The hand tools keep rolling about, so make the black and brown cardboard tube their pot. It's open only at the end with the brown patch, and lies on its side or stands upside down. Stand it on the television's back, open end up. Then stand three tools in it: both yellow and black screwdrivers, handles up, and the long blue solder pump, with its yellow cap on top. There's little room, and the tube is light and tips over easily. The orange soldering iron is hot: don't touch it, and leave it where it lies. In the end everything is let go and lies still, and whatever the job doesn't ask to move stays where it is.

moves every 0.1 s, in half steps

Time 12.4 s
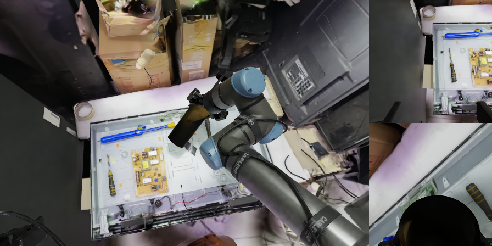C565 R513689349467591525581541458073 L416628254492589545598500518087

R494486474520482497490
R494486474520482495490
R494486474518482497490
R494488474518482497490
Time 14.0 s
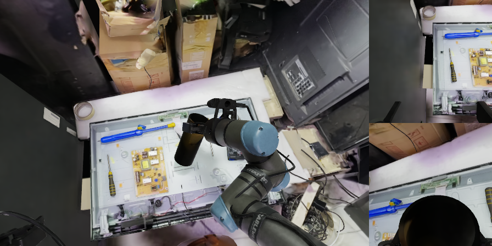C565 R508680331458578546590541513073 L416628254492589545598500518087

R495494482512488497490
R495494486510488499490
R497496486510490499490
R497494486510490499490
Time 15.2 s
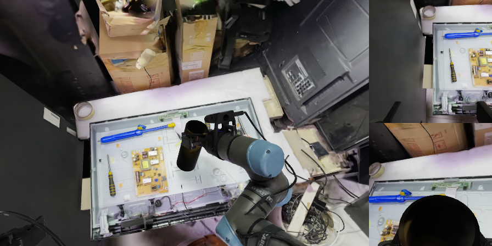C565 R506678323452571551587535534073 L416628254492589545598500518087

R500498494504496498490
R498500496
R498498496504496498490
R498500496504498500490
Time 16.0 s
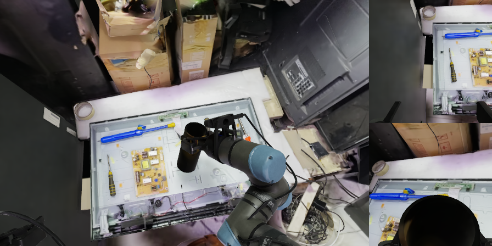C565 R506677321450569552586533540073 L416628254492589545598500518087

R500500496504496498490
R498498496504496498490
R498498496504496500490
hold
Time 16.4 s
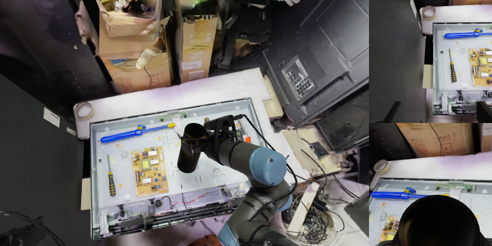C565 R505677321449568552585531542073 L416628254492589545598500518087

hold
hold
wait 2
R497498488508492499490
R493496478514486497490
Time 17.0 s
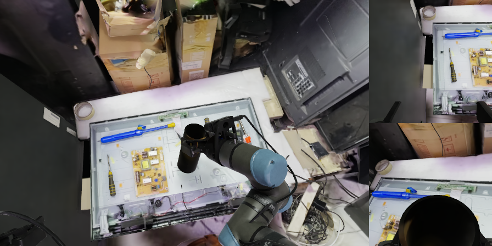C565 R505677320448567553585531544073 L416628254492589545598500518087

R492496469520480495490
R492496469520482495490
R492498469520480495490
R492498469520480497490
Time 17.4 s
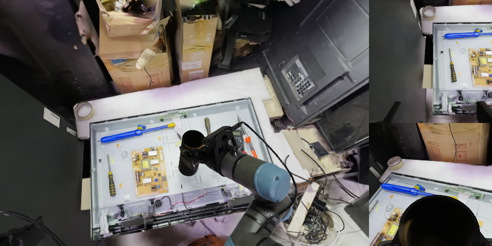C565 R504676314443561554578521559073 L416628254492589545598500518087

R492498469520480497490
R492500467520480497490
R492502467520480495490
R494502472518482497490
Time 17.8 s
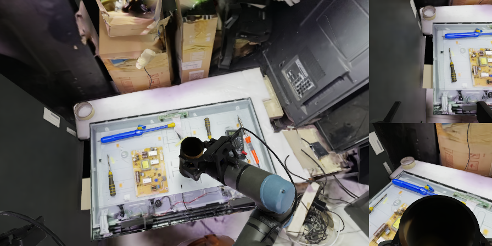C565 R502676308437555554570511570073 L416628254492589545598500518087

R495504480512488497490
R495508484510490499490
R495510484510488497490
R495510482512488497490
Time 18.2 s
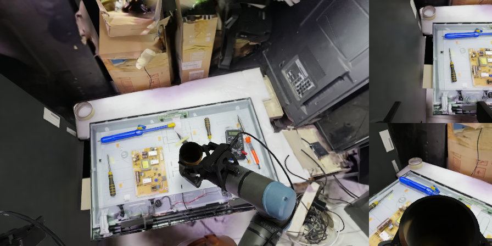C565 R501677305434552554565505576073 L416628254492589545598500518087

R497512486508492499490
R497516490506494498490
R498518494504496498490
R498516494504496498490
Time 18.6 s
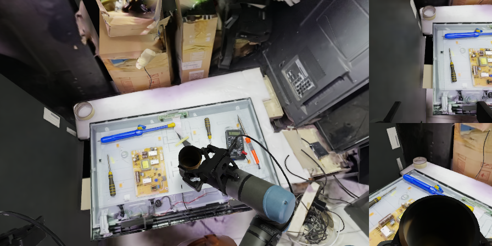C565 R501679303432550553562501579073 L416628254492589545598500518087

R500514496
R500514498
R500514500
R500514500
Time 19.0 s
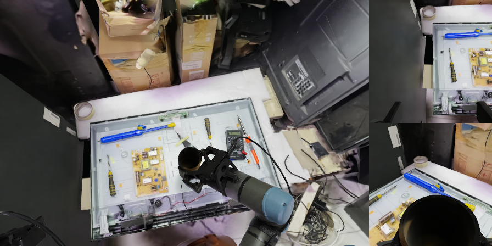C565 R501681302432550553561500579073 L416628254492589545598500518087

R500514500
R500512500
R500510500
R500508500
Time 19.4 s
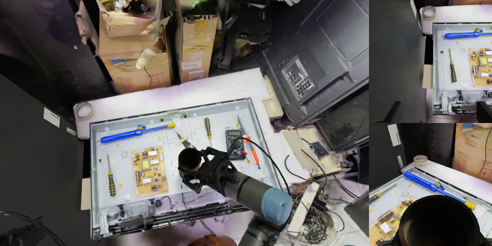C565 R500682302432550553561500579073 L416628254492589545598500518087

R502508500
R502508500
R502508500
R500508500
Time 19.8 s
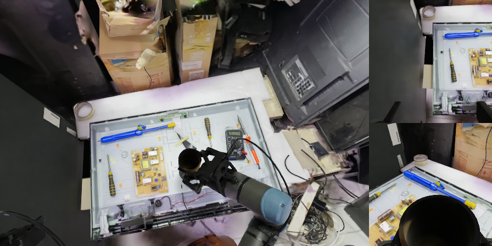C565 R501683302432550553561500579073 L416628254492589545598500518087

R500508502
R500508502
R502508500
R502508500
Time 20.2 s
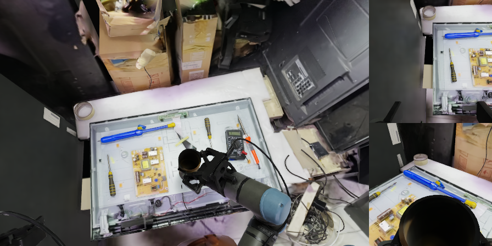C565 R500684302432550553561500579073 L416628254492589545598500518087

R502510500
R500508502
R500508502
R502504500
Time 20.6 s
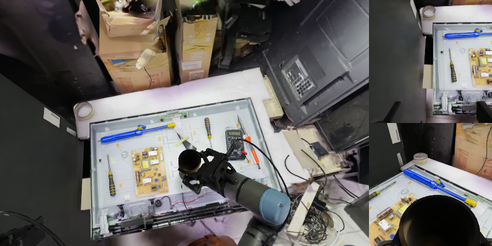C565 R500685302432550553561500579073 L416628254492589545598500518087

hold
hold
hold
hold
R500500502500500500515
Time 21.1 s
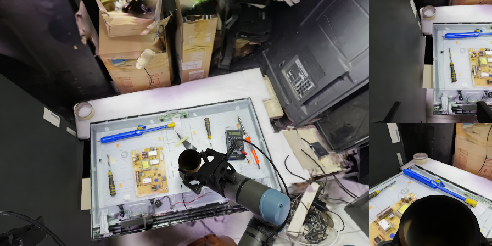C565 R501686302432550553561500579073 L416628254492589545598500518087

R500500502500500500515
R500500502500498500515
R500500500500498500508
R502492498
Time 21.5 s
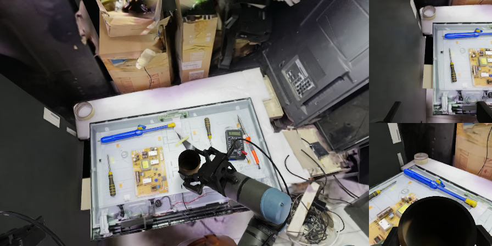C565 R501685302431550553561500579087 L416628254492589545598500518087

R504484494
R509474493
R509474493
R509474493
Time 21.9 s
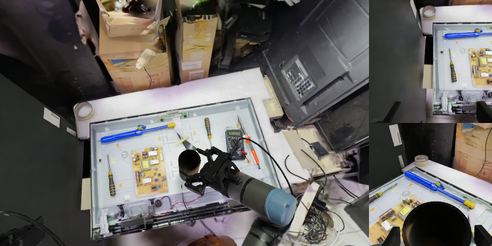C565 R502681301431550553561500579087 L416628254492589545598500518087

R509476493
R509474493
R509474493
R509474493
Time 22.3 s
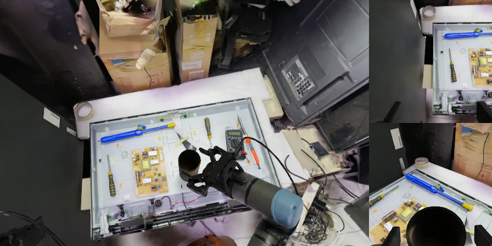C565 R504676300431550553561500579087 L416628254492589545598500518087

R509474493
R509474493
R509474493
R506484494
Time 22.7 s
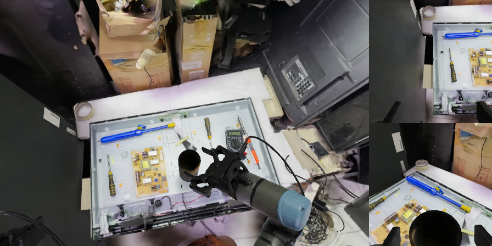C565 R505672299431550553561500579087 L416628254492589545598500518087

R502494498
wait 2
R510492507500502500500
R543470523502504504500
R588434540503506508500
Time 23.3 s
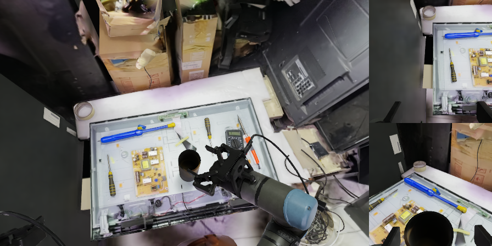C565 R510668301431549554562501579087 L416628254492589545598500518087

R629404551507508513500
R655382546509508515500
R666378533513508515500
R657384517513508513500
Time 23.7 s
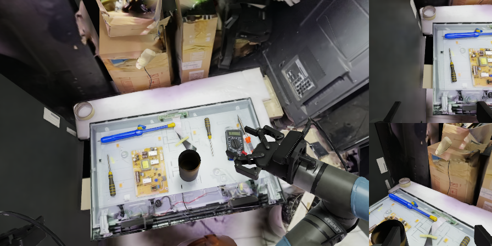C565 R537648308430540560566502575087 L416628254492589545598500518087

R628406503513508509500
R584436498508506505500
R538470497
R510490499
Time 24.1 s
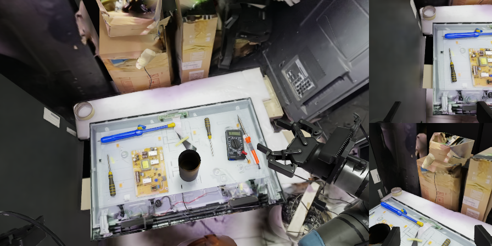C565 R552638308431535564568500573087 L416628254492589545598500518087

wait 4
L500500504
L499498518498500498500
L497496540496502494500
L498494564493502491500
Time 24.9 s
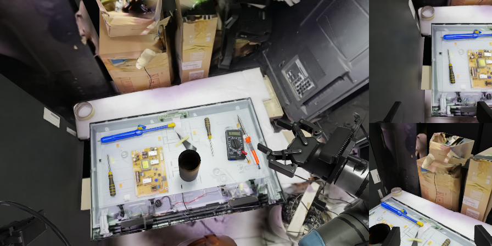C565 R552638308431535564568500573087 L416628258494590544598498517087

L500498588491502489500
L508504613489502489500
L521516638487504487500
L539532661485504489500
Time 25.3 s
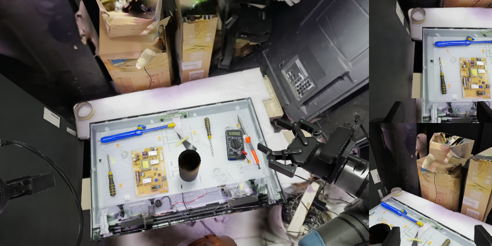C565 R552638308431535564568500573087 L418629280501593537598492516087

L562552681483504491500
L589572692480504493500
L621596699480504495500
L653618697480504497500
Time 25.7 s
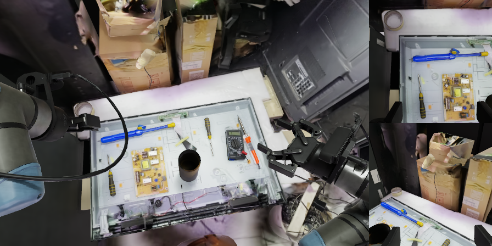C565 R552638308431535564568500573087 L435643314507596526598489515087

L684638685482504499500
L707652666482504503500
L640604598488502503500
L649610580490502503500
